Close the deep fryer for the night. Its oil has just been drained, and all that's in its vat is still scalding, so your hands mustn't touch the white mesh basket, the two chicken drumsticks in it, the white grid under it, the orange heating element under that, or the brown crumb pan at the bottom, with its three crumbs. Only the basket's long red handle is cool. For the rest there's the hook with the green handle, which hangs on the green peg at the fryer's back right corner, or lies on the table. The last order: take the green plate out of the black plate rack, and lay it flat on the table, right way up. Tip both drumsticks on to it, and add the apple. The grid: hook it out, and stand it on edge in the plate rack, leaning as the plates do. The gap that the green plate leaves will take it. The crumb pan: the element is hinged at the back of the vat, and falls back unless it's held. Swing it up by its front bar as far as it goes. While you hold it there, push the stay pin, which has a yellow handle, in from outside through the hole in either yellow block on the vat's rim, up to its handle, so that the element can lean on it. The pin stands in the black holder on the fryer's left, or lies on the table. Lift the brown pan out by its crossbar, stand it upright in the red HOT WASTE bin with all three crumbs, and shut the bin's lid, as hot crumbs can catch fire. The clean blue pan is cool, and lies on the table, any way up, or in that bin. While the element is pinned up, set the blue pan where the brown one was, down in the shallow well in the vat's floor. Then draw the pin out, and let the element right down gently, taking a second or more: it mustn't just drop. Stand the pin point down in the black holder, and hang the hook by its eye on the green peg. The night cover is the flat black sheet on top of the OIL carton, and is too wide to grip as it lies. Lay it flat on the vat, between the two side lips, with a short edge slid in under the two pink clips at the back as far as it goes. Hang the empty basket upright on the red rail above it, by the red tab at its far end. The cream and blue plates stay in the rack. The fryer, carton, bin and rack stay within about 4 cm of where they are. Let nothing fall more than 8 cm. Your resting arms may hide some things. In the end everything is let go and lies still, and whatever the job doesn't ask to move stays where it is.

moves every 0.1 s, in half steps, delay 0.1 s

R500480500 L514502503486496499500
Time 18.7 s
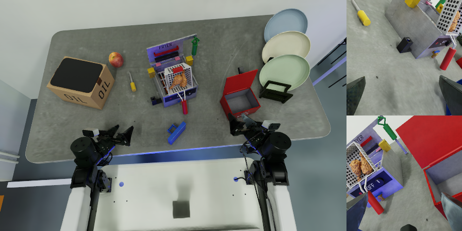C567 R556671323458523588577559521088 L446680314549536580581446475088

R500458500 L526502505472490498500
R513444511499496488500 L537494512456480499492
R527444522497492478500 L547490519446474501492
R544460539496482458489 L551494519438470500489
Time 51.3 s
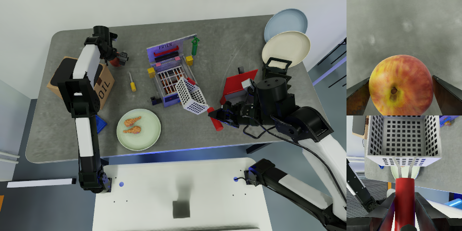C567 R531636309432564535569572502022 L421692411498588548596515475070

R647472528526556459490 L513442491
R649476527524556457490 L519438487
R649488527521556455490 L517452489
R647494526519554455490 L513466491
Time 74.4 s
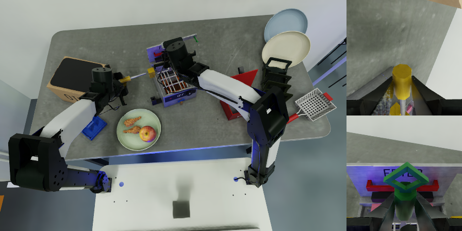C567 R490654387470549582594500534022 L442672365514565575475429566021

R503430482
R506432472502498502490
R510438467
R514446459504500500490
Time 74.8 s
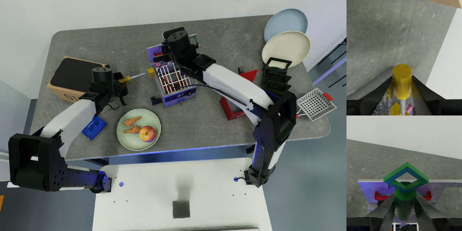C567 R491642383469548582594501535022 L442672365514565575475429566021

R517448453506500500490
R517454449508500502490
R519460445508500502490
R519464445508500502490
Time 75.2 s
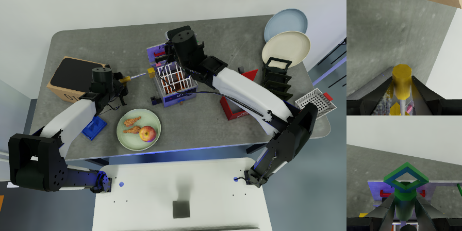C567 R495632374469544584594500535022 L442672365514565575475429566021

R519466445508500504490
R516462457508500504490
R512456469510500505490
R509446476512502505490
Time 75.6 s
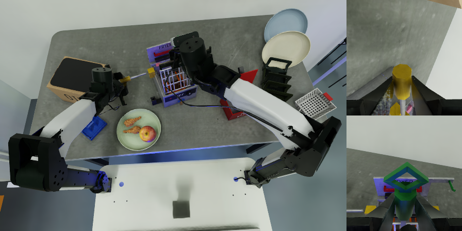C567 R498625365467540586594500535022 L442672365514565575475429566021

R507436480514502505490
R515430487514502505490
R523428491514502505490
R558444509510508503490
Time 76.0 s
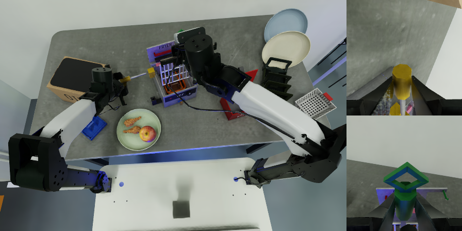C567 R500614361467532589594501534022 L442672365514565575475429566021

R589458527506514500490
R608466536502518498490
R606468534502516500490
R604470532502514500490
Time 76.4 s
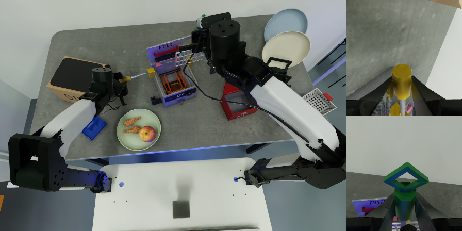C567 R521605368479529593598500522022 L442672365514565575475429566021

R602472530500512500490
R605474526500512500490
R607476524502514500490
R607482518502514500490
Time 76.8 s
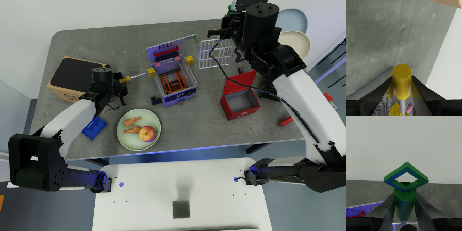C567 R540602374488530595599500512022 L442672365514565575475429566021

R607486516502514500490
R608492508502514500490
R610498502502514500490
R608506496504514498490
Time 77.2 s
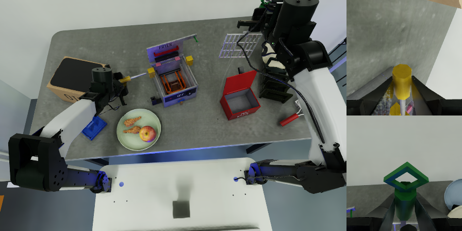C567 R563601377501530595600501499022 L442672365514565575475429566021

R607510492504514498490
R603514486504512500490
R603516482506512500490
R599524478506512498490
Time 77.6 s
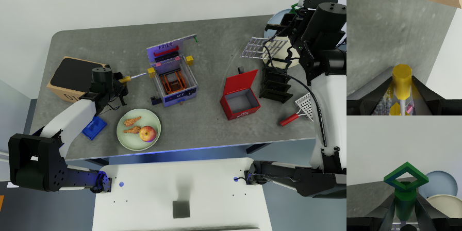C567 R589606374514531594599501485022 L442672365514565575475429566021

R598526474504510498490
R594528469504510498490
R592530467506510496490
R568522474506506496490
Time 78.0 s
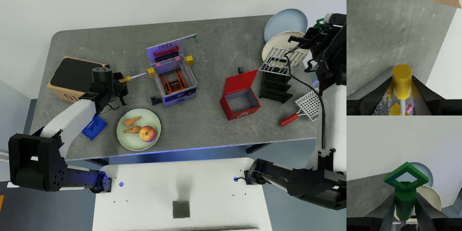C567 R607613368523532592597501475022 L442672365514565575475429566021

R545512481506502496490
R514496493506498496490
R500490500506496496490
R494488502506496498490
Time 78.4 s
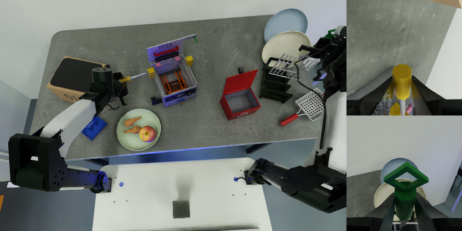C567 R616618365527531591596501471022 L442672365514565575475429566021

R494490502504496498490
R496490502
R496490502
R496490502
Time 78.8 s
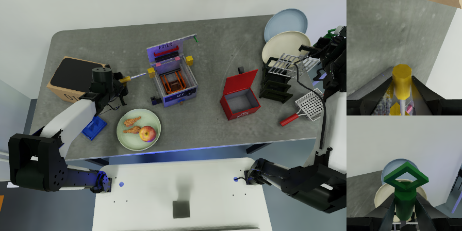C567 R616618365527531591596501472022 L442672365514565575475429566021

R496490502
R496490500
R496490500
R498492500
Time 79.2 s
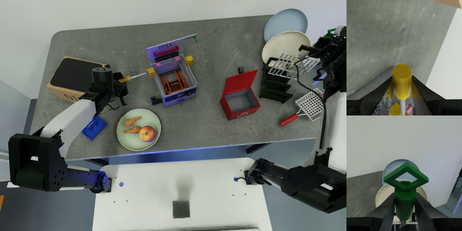C567 R616617365526530592596501472022 L442672365514565575475429566021

R498494500
R498494502
R498494502
R498494500
R498496500
R498496500
R498496500
R498496500
R498496500
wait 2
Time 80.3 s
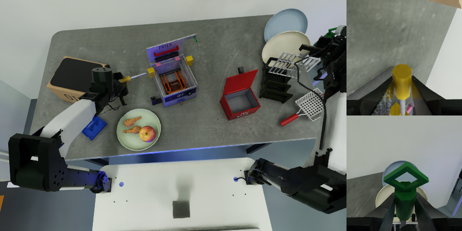C567 R616616365526529592596500473022 L442672365514565575475429566021

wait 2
R502516506494500502490
R503532514488500503490
R505556522480500507490
R507570524473500509490
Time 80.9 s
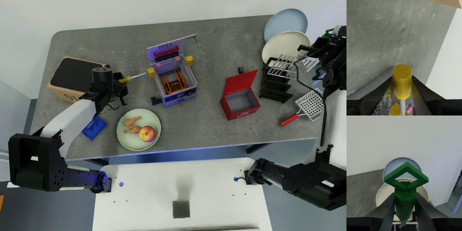C567 R616622367524535590597501474022 L442672365514565575475429566021

R509568521476502507490
R507562516480502505490
R505546512488502501490
R503534510
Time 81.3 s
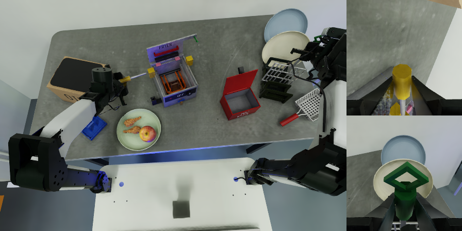C567 R617634371523548585596501473022 L442672365514565575475429566021

R507522520
R510514533
R512510539
R512512539
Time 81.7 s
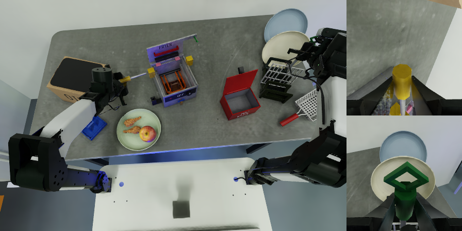C567 R618637375523548585596500474022 L442672365514565575475429566021

R512518535
R510520531
R507524520
R503526512
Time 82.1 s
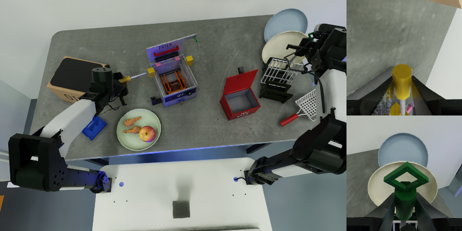C567 R620640382523548585597500474022 L442672365514565575475429566021

R504530504
R502534500
R500536494
R500536492
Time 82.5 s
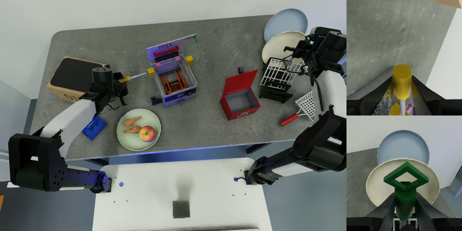C567 R620644382523547585597500474022 L442672365514565575475429566021

R497524484
R495508478
R496488472
R496478468
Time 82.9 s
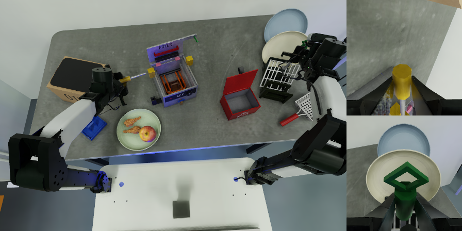C567 R619645379524547585596500474022 L442672365514565575475429566021

R494466466
R492458469
R493462478
R495472484
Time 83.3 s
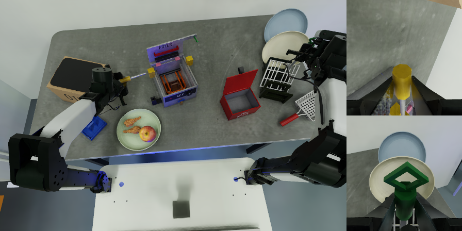C567 R618635374524546586596500473022 L442672365514565575475429566021

R497494490494500504490
R498506494494500504490
R500510496
R500508496
